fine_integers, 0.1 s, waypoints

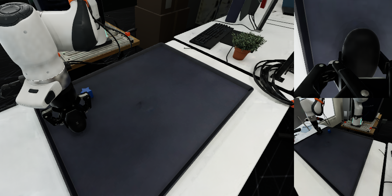R 529 -345 34, -3 -1 -100, 5 100 -1, 60. Camera 908 -360 467, -50 47 -73, 66 75 3
52902,-34538,3418,-710,-31136,113,5951

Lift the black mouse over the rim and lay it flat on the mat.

53516,-35126,1791,-325,-31330,46,1944
